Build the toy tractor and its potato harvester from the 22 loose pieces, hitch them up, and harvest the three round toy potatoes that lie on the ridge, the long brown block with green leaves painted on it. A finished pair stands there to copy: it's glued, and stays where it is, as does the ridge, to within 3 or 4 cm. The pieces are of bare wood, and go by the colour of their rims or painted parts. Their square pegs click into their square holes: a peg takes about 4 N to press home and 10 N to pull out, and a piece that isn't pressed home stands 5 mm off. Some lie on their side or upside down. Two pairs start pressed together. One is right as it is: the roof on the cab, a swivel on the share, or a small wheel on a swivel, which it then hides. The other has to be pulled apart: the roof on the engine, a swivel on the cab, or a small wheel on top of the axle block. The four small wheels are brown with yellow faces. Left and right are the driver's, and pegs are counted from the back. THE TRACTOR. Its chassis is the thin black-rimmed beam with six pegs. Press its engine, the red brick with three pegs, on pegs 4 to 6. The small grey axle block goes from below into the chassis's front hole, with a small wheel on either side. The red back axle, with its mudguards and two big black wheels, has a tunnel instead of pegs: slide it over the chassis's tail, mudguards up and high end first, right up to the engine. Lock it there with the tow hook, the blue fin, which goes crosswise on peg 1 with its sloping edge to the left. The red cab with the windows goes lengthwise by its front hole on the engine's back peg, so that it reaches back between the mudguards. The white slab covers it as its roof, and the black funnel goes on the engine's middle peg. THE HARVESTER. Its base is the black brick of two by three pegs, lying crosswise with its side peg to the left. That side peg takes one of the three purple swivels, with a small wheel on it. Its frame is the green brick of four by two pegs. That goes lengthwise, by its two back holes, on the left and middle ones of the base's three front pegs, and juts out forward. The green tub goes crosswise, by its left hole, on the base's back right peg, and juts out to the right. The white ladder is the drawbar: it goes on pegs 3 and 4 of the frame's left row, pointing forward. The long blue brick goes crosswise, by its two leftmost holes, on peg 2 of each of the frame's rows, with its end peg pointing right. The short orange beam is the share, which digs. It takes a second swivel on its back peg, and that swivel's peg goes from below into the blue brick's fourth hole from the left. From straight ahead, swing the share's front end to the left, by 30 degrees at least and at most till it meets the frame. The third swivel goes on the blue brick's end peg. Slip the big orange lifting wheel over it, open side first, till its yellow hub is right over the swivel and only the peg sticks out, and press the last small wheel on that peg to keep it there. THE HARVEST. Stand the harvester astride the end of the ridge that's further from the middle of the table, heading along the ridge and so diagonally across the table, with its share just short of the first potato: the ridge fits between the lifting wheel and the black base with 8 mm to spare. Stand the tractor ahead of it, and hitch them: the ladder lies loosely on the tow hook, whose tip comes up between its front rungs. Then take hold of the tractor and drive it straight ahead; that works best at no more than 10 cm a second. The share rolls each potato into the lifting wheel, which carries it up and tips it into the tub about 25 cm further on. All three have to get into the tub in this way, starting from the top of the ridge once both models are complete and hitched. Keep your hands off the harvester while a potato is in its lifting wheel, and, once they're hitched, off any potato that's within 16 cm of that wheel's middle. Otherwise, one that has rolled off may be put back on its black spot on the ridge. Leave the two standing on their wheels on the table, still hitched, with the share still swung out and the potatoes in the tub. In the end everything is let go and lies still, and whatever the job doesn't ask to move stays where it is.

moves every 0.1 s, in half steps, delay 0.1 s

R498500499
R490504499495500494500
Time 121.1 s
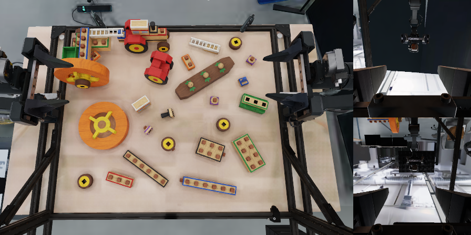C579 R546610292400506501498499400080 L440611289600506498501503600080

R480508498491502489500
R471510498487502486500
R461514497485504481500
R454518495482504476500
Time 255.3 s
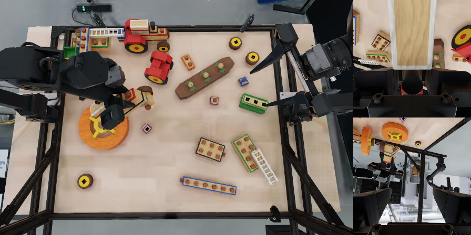C579 R540606283415544470536506407071 L467644289560580499468525591031

L506502535466450496490
L504502535468452497490
L504502535470456495490
L503502532472458496490
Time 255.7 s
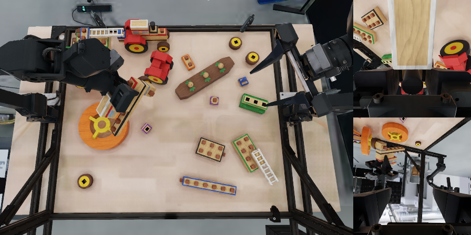C579 R540606283415544470536506407071 L468645296561579503440544567031

L502502528474462495490
L501500525476466495490
L501500523478470496490
L501500519482476497490
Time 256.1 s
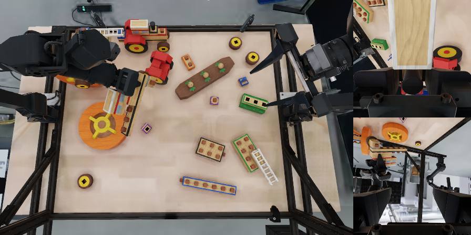C579 R540607283415544470536506407071 L469645302562578507427555542031

L502500515487480496490
L502502509490486497490
L500500506494492498490
hold
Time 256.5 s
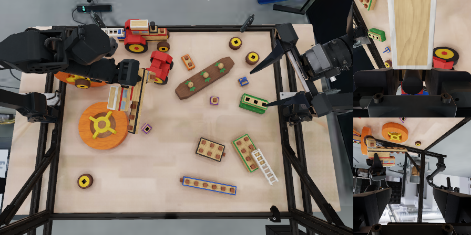C579 R540607283415544470536506407071 L469645305563577508424559528031

hold
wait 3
R490508512499506496500
R464536546496522484500
R437572594491540472500
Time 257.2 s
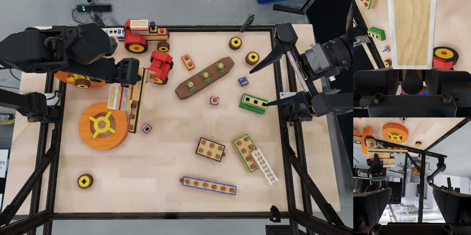C579 R540607285415545473533506406071 L469645305563577508424559527031

R426612645488560463500
R437652688482574453500
R470682714480584448500
R518698722478588448500
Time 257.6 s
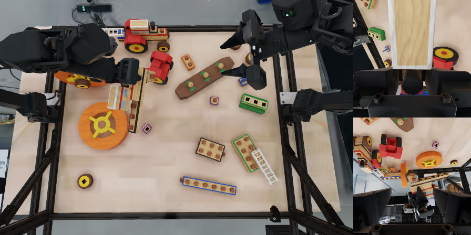C579 R527633316426568502490492401071 L469645305563577508424559527031

R566708709476590447500
R606702679477586451500
R628684640478578456500
R628656596479566465500
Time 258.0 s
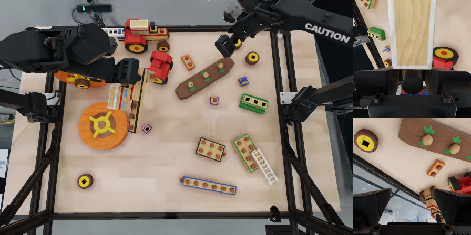C579 R542673354464590524433493426071 L469645305563577508424559527031

R608616559483550472500
R571570529491530483500
R528526510496512493500
R506506502
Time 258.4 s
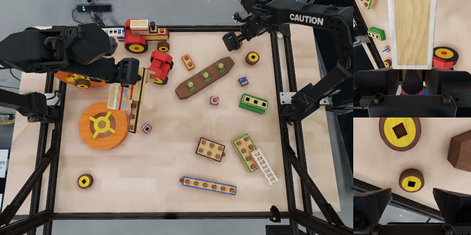C579 R560693365488597522413500450071 L469645305563577508424559527031

hold
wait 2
R498506501
R497512503
R497514503
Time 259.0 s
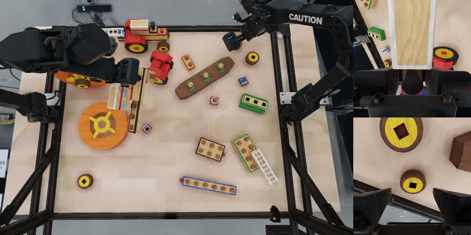C579 R561694365488597522413500451071 L469645305563577508424559527031

R499514502
R499510502
R499510504
R498508501
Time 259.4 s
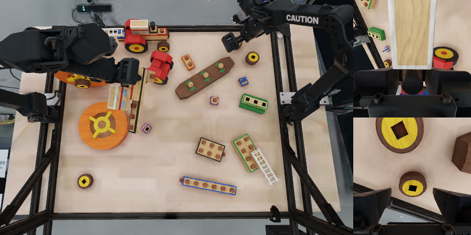C579 R560697366488597522413500451071 L469645305563577508424559527031

R498508501
R499510502
R499510504
R499510502
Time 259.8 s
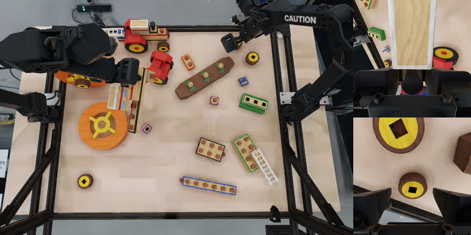C579 R560698366488597522413500451071 L469645305563577508424559527031

R498508501
R498508501
R499508502
R499510502
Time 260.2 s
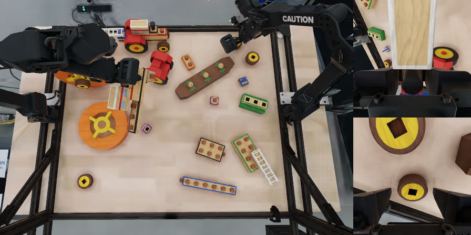C579 R560700366488597522413500451071 L469645305563577508424559527031

R499510502
R499506502500498500460
R499502502500498500460
R498500499500500500460
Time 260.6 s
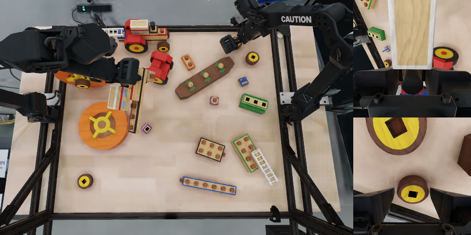C579 R560702367488597522413500451056 L469645305563577508424559527031

R499498502502500501460
R499498502502500501460
R500500500500500500460
hold
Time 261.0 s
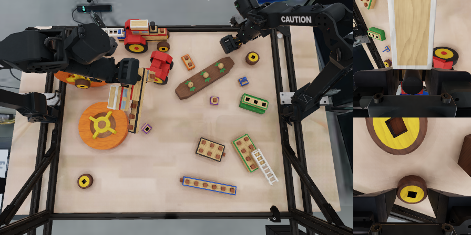C579 R560702367488597522413500450052 L469645305563577508424559527031

hold
hold
hold
R491470502502498501490
R485440502504494501490
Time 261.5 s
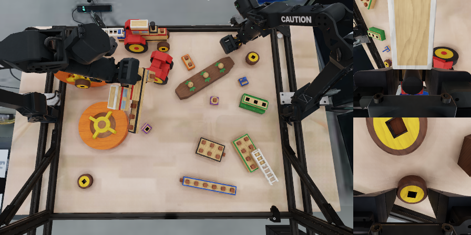C579 R559701367487597522413500450052 L469645305563577508424559527031

R458424502511482505490
R434430497517472507490
R422430496521468508490
R423432492519470508490
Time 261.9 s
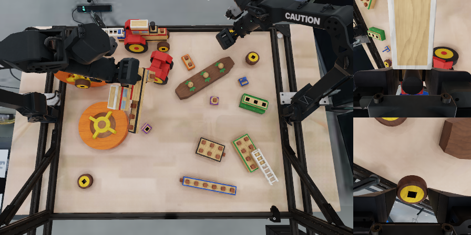C579 R550687367481594528421501439052 L469645305563577508424559527031

R423432486519468508490
R425432480520468510490
R424430474520468510490
R427430470520470510490
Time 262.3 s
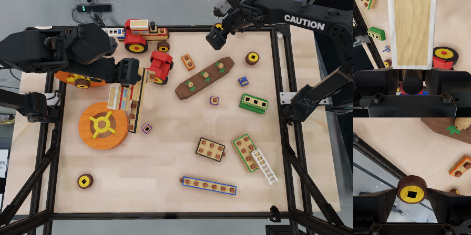C579 R534674364468589534436506424052 L469645305563577508424559527031

R430428463518470509490
R433426459518470509490
R434422456519470512490
R439422453519470512490
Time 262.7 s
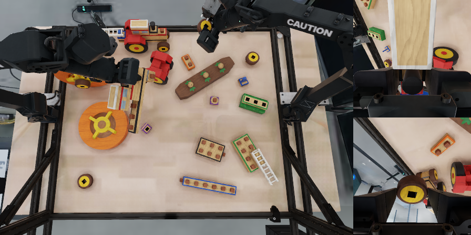C579 R520660357454581536453512413052 L469645305563577508424559527031

R446428449518472511490
R453432453516476511490
R475462472509486505490
R492488491504496501490
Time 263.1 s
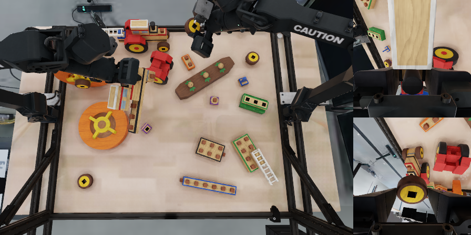C579 R509647348442573535468519407052 L469645305563577508424559527031

hold
hold
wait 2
R492500491501496502490
R471500471508486507490
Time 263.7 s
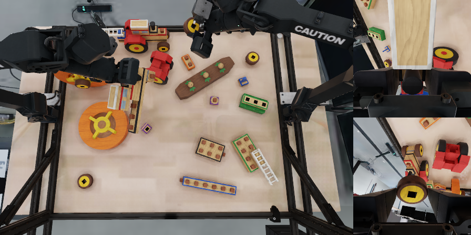C579 R509646347442573536468520407052 L469645305563577508424559527031

R446498442517472513490
R429496415524462517490
R425492393527458522490
R432488378529456527490
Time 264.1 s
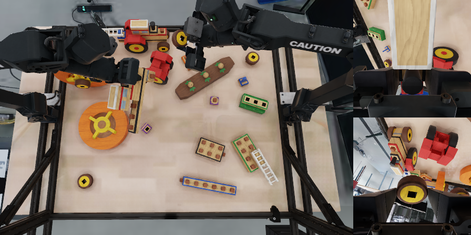C579 R496646331426561529488531406052 L469645305563577508424559527031

R445490374528458527490
R462488382524462526490
R476488405519470522490
R488492442511482514490
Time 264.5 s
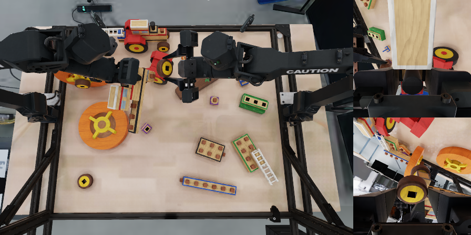C579 R488644310412544517505545411052 L469645305563577508424559527031

R497496476505494506490
R501498496
hold
hold
